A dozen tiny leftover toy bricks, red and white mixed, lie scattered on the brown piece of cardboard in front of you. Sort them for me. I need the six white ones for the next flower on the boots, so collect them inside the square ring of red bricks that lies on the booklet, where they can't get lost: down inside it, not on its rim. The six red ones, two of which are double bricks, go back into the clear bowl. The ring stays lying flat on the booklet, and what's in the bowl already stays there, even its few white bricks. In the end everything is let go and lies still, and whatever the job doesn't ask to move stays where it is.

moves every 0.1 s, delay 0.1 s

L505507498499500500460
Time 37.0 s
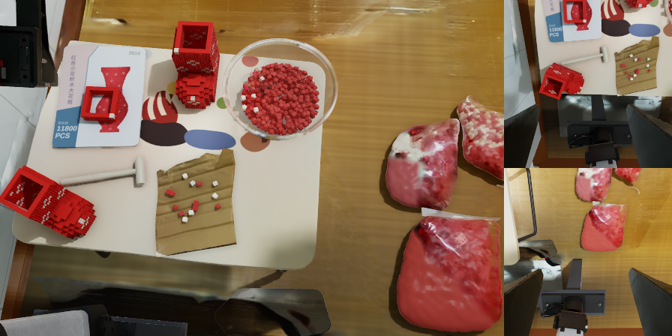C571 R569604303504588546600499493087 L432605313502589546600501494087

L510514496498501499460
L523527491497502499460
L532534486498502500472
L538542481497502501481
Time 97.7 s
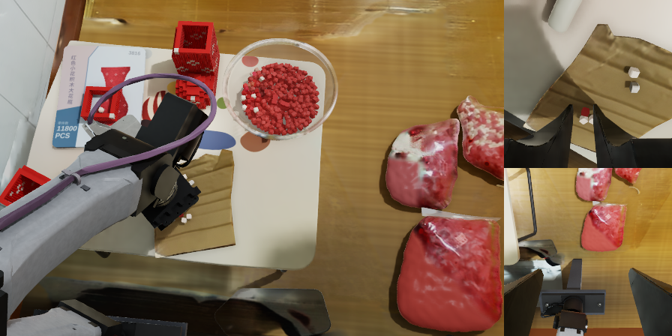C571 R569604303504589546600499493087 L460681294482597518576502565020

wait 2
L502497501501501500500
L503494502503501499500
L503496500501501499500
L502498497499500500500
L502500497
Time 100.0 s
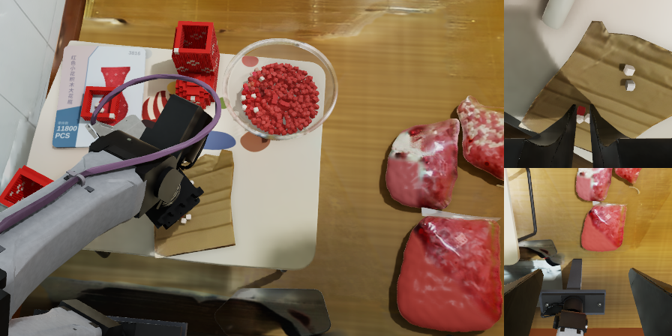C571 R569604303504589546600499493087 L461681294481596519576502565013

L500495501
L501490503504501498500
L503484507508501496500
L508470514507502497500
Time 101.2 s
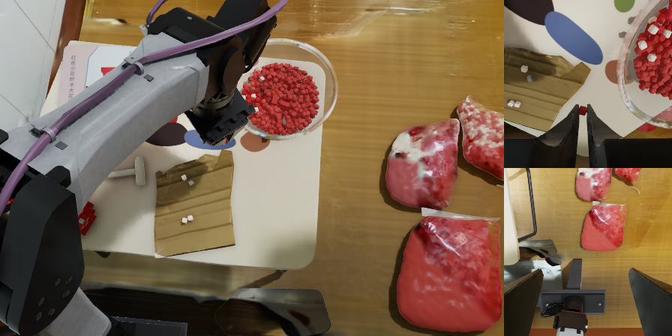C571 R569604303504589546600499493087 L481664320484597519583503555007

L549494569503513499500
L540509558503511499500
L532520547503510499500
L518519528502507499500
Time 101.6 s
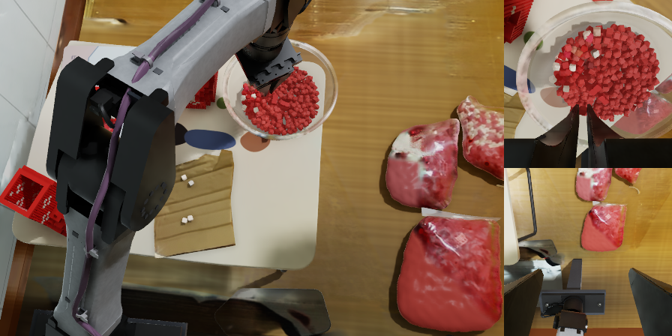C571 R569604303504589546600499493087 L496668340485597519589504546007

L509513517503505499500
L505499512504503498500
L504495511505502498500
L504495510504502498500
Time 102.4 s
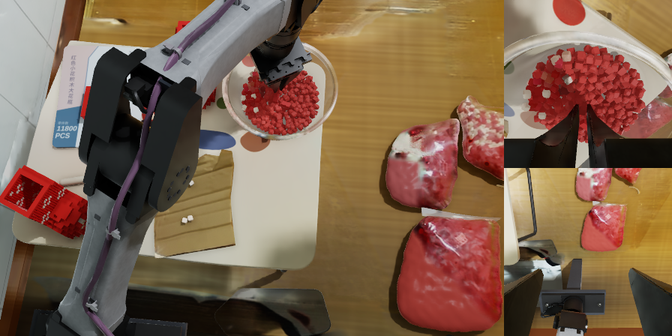C571 R569604303504589546600499493087 L499675344486597520590504542007

L501495505
L500495504
L500495503
L500495503
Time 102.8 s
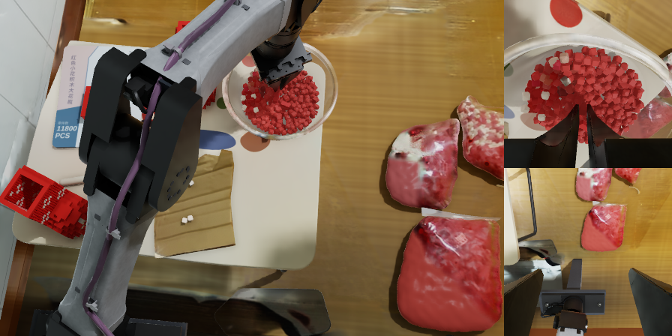C571 R569604303504589546600499493087 L499675345487597521591504541007

L500495503
L500495503
L500495503
L500495503
L499496502
L499497501
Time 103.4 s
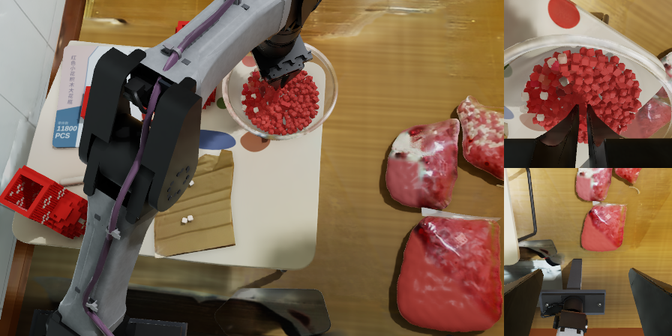C571 R569604303504589546600499493087 L499674345487597522591503541007

L499497501
L499497501
L499498501
L500498501
L500498500
L500498500
L500498500
L499498500
L499498500
L499498500
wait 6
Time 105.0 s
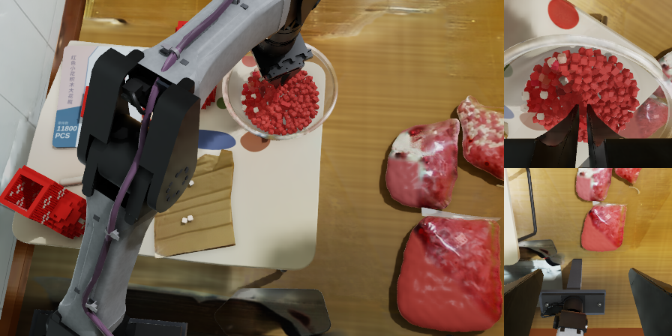C571 R569604303504589546600499493087 L500673346487597522591502541007

hold
L500502499499500500512
L500502499499500501512
L502492501501500499509
L503482504504499498500
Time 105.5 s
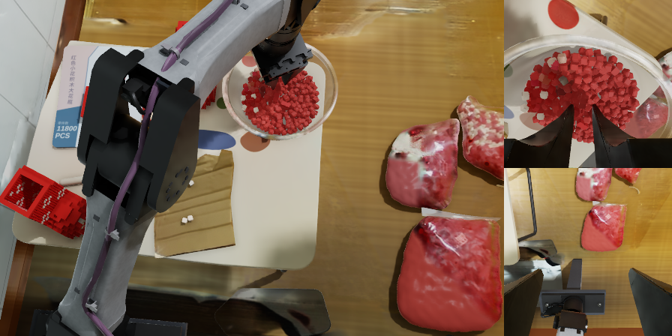C571 R569604303504589546600499493087 L500673346487597522591502541018

L497469499504497497500
L491458492503495498500
L474460471501489499500
L459471455500483499500
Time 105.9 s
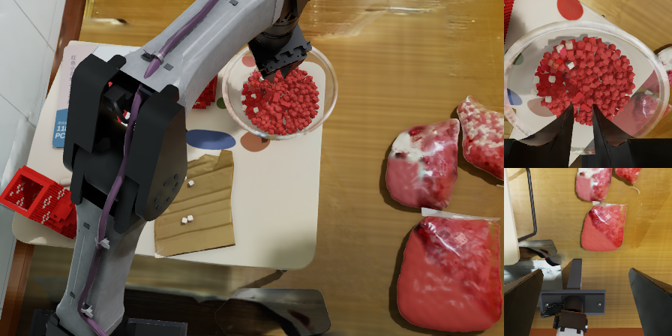C571 R569604303504589546600499493087 L498664343489596525591500542018

L446490442498478500500
L443502442498475501500
L444517441497475501500
L446527442497475501500
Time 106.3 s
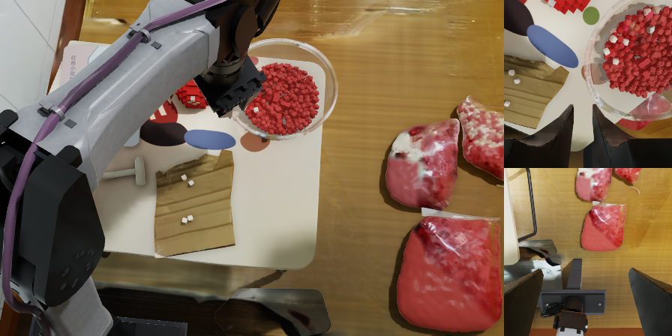C571 R569604303504589546600499493087 L481658324484596522581500558018

L454539451497478501500
L462547459497482501500
L477544475496488502500
L487538484496492502500
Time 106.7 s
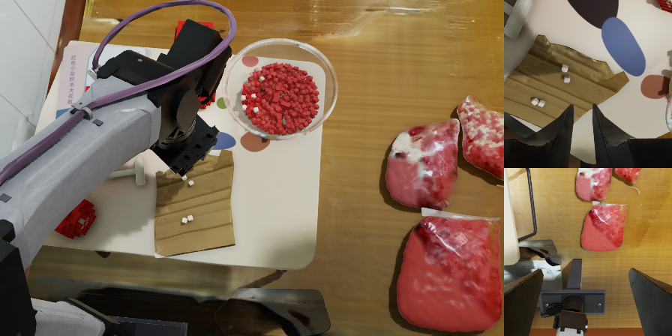C571 R569604303504589546600499493087 L467668308481596518568500573018

L495523494497495501500
L495516493496496502500
L495512494496497502500
L495512494496497502500
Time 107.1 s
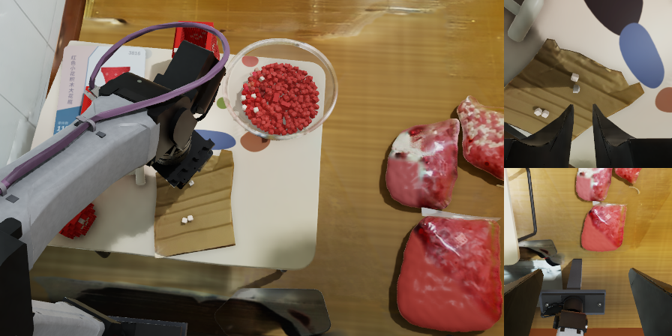C571 R569604303504589546600499493087 L466673307480596518565499576018

L495512494496498502500
L495512494496498502500
L496510495496498502500
L498507497497499502500
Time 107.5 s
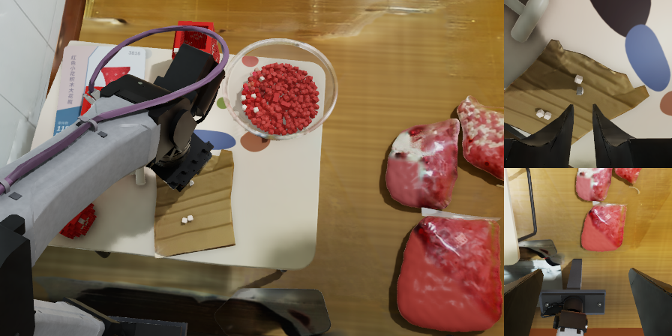C571 R569604303504589546600499493087 L465674306479596516565501576018

L499504498
hold
hold
hold
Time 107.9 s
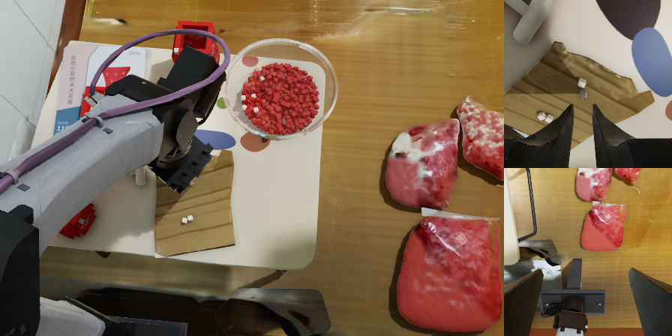C571 R569604303504589546600499493087 L465676306478596515564503577018

L501506499499502500500
L502512498499504500500
L501515498500504500500
L500514498499504500500
L500508499499503500500
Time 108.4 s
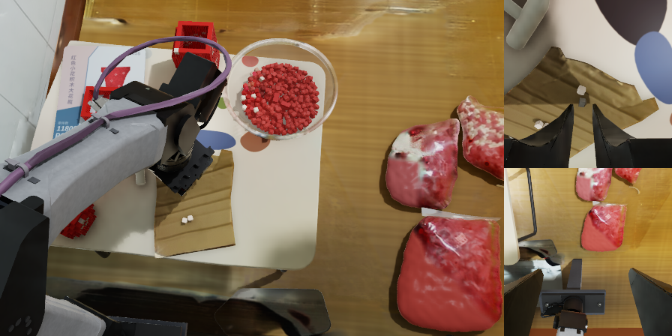C571 R569604303504589546600499493087 L464679306478596515564502577018

L501504499499503500500
hold
hold
hold
L501500500500503499487
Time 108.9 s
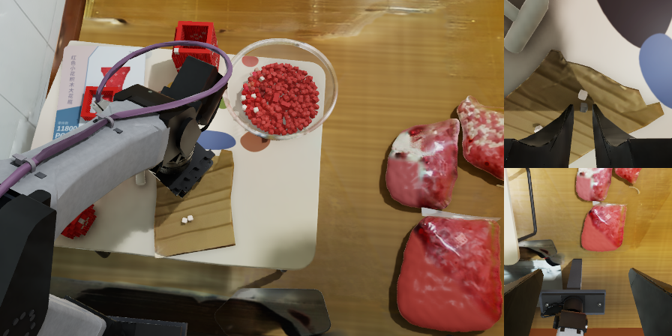C571 R569604303504589546600499493087 L464681305478596515565503576018

L501500499500502499487
L501497500501502499495
L502494501502501498500
L503486504505500497500
